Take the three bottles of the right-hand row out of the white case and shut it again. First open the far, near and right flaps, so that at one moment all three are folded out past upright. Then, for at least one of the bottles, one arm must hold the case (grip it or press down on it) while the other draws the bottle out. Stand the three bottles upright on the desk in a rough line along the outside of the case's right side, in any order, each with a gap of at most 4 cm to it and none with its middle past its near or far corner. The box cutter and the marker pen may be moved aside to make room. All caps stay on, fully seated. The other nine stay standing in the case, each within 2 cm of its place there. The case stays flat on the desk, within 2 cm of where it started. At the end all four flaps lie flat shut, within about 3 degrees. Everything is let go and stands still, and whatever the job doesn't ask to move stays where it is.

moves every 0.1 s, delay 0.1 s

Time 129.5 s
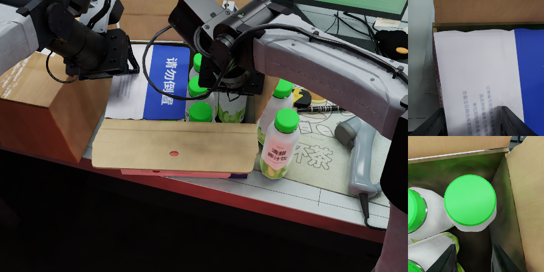C557 R512641374510584553599498484030 L463639375535586536594467488044

R500502499 L503539485488502505500
L503539485488502505500
L503539485489502504500
L503539485489502504500
L503539485488502505500
R501502509499500499521 L503539485488502505500
R501502516499500499521 L503539485489502504500
R501502522500500500511 L503539485489502504500
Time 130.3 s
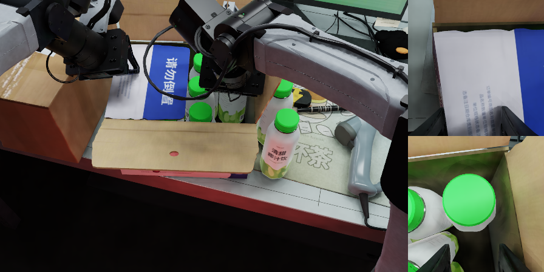C557 R512641374509585552599499484049 L463639375535586536594467488044

R500503523 L503539485488502505500
R500505521 L503539485488502505500
R500505520500500497500 L503539485488502504500
R500504519500501497500 L503539485489502504500
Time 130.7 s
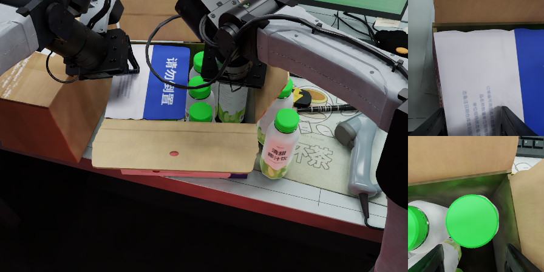C557 R512641378508585552599501484050 L463639375535586536594467488044

R501504519500501497500 L503539485488502505500
R501504518500501497500 L503539485488502505500
R500504517500501497500 L503539485488502504500
R500505515500501497500 L503539485489502504500
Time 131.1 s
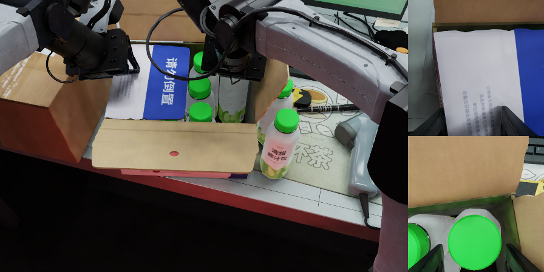C557 R512641382508585552599501484050 L463639375535586536594467488044

R500505511500501497500 L503539485488502504500
R500505509500500497500 L503539485488502505500
R500504508500501497500 L503539485488502505500
R500504508 L503539485489502504500
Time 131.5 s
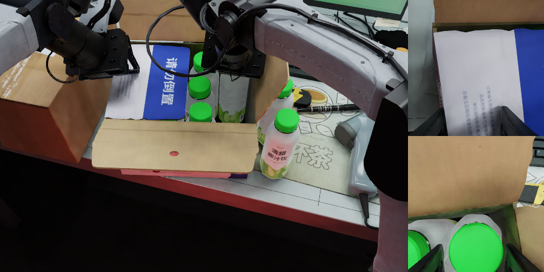C557 R512641383508585552599500484050 L463639375535586536594467488044

R500504508 L503539485489502504500
R500504508 L503539485488502505500
R500504508 L503539485488502505500
R500504508 L503539485488502504500
R500504508 L503539485488502504500
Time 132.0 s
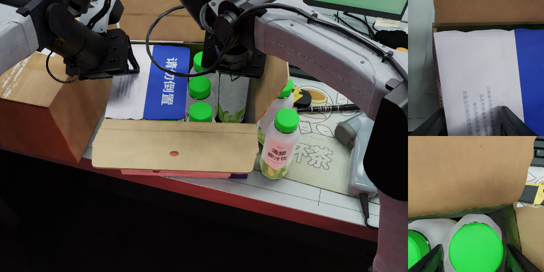C557 R512641384509585552599500484050 L463639375535586536594467488044

R500504506 L503539485488502504500
R501502504 L503539485489502504500
R501500502 L503539485488502504500
R501500502 L503539485488502505500
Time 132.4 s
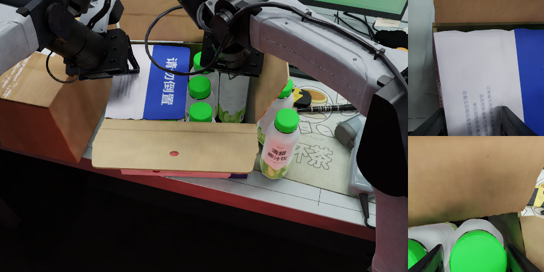C557 R512642385510585552599498484050 L463639375535586536594467488044

L503539485488502505500
R501500502 L503539485488502504500
R501500502 L503539485489502504500
L503539485488502505500
L503539485488502505500
L503539485489502504500
L503539485489502504500
R500500500500500500460 L503539485488502505500
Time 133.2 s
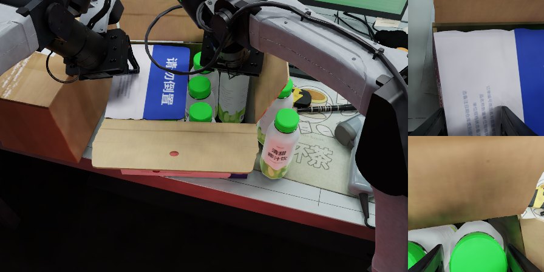C557 R512642385510585552599498483050 L463639375535586536594467488044

R500500500500500500460 L503539485488502505500
R498500499500499500462 L503539485489502504500
R498500499500499500462 L503539485488502504500
R498500499500499500462 L503539485488502505500
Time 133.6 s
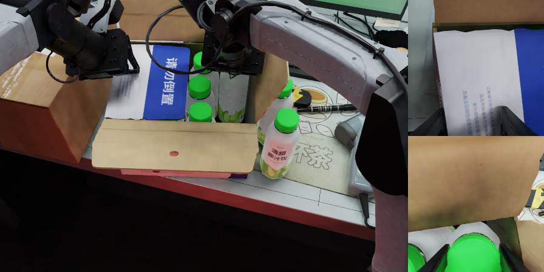C557 R513642385511585552599498483038 L463639375535586536594467488044

R498485499500497500490 L503539485488502505500
R498469499500496501490 L503539485489502504500
R497446498501488502490 L503539485489502504500
R496427499504482503490 L503539485488502505500
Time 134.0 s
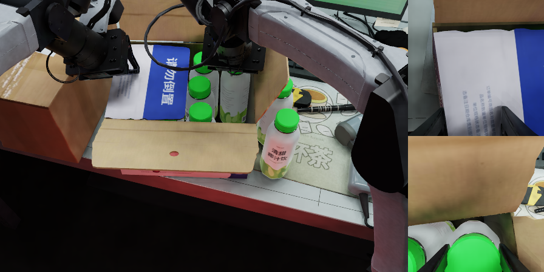C557 R513640384511587548599495486038 L463639375535586536594467488044

R496418500506477504490 L503539485488502505500
R496418500506474504490 L503539485488502504500
R497431497507472504490 L503539485489502504500
R497443494509471505490 L503539485488502504500
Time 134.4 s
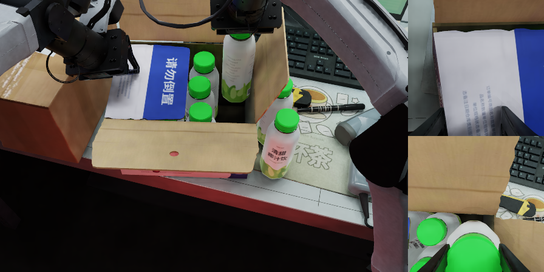C557 R513614384497586552600498509038 L463639375535586536594467488044

R500448487511471506490 L503539485488502505500
R502438479515472508490 L503539485488502504500
R506422469519473511490 L503539485488502504500
R504435468515480509490 L503539485488502504500
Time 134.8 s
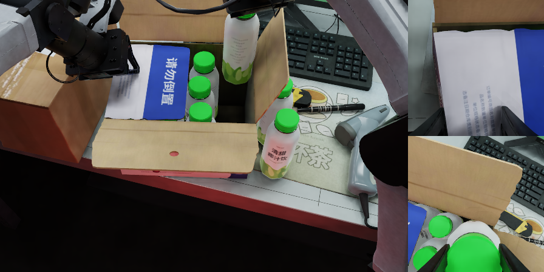C557 R514604383481581555594499533038 L463639375535586536594467488044

R504437467515480509490 L503539485488502504500
R503439464515481509490 L503539485488502505500
R505432457517481510490 L503539485488502504500
R503439461514485510490 L503539485489502504500
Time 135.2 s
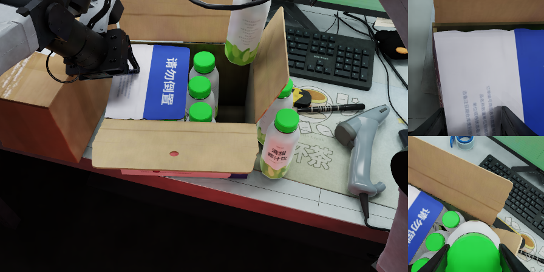C557 R516592377471575560589498546038 L463639375535586536594467488044

R507436451514489512490 L503539485488502504500
R508435443514491514490 L503539485488502505500
R506446452512493513490 L503539485488502505500
R512441447513494514490 L503539485489502504500
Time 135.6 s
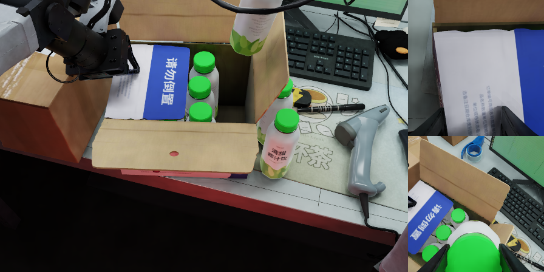C557 R520578365462566565585497553038 L463639375535586536594467488044

R518440445514495515490 L503539485489502504500
R528445454513498513490 L503539485488502505500
R537447464513502512490 L503539485488502505500
R537455474511504510490 L503539485489502504500
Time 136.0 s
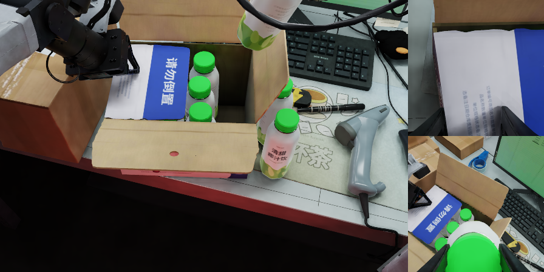C557 R525568356458560569585498553038 L463639375535586536594467488044

R536468490509507508490 L503539485489502504500
R535478500507508506490 L503539485488502505500
R529483501506507505490 L503539485488502505500
R521490505504506504490 L503539485489502504500
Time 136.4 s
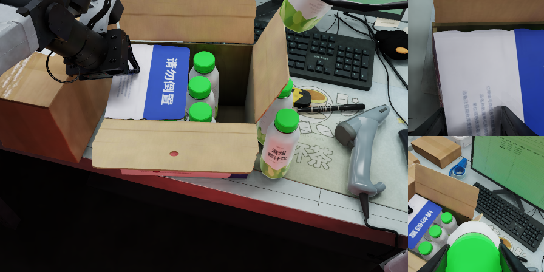C557 R541563358470556577592497539038 L463639375535586536594467488044

R516498510502505504490 L503539485489502504500
R514504515501505503490 L503539485488502505500
R507513517497503502490 L503539485488502505500
R500518516495501502490 L503539485489502504500
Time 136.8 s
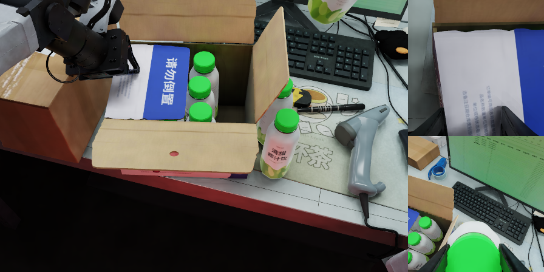C557 R549567365479559578596496528038 L463639375535586536594467488044

R495522520494500502490 L503539485489502504500
R492518516495499502490 L503539485488502505500
R490520517494500503490 L503539485488502505500
R489520517493501504490 L503539485489502504500
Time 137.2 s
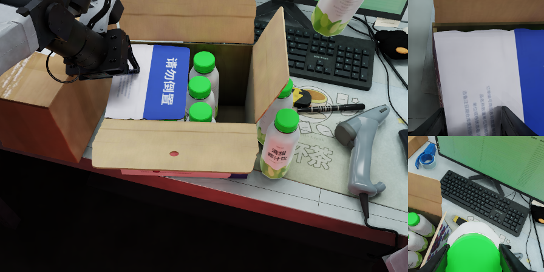C557 R549575371483566573596496526038 L463639375535586536594467488044

R488525521491503504490 L503539485489502504500
R490520517493502505490 L503539485488502505500
R490519515494504505490 L503539485488502505500
R490518513494504505490 L503539485488502504500
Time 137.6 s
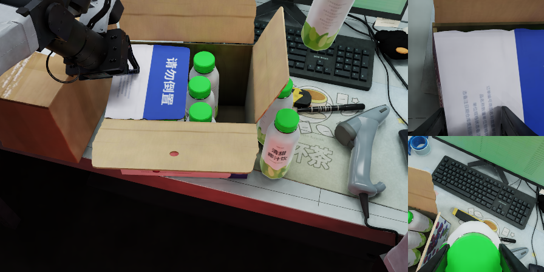C557 R547586379486575565597498523038 L463639375535586536594467488044

R489524517492505505490 L503539485489502504500
R488522515493504504490 L503539485488502504500
R488523513495505504490 L503539485488502505500
R489521509497506505490 L503539485488502505500
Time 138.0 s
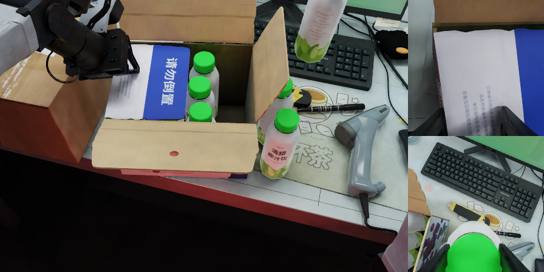C557 R546597386490581557598499518038 L463639375535586536594467488044

R489526510496506505490 L503539485489502504500
R488522505495505504490 L503539485489502504500
R488526502497505505490 L503539485488502505500
R487531500499507506490 L503539485488502505500
